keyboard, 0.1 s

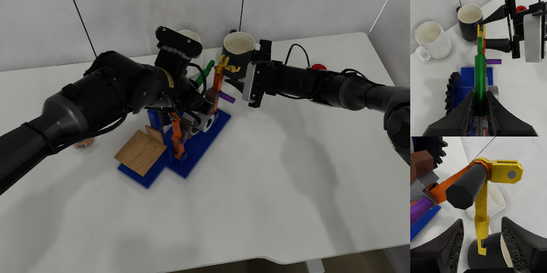R 62 567 510, -78 34 52, 13 -72 68, 47. L -28 484 379, 32 78 53, 84 2 -54, 14. Camera 687, 0 86 50, 100 0 0

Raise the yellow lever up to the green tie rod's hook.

R> x5 L> x14
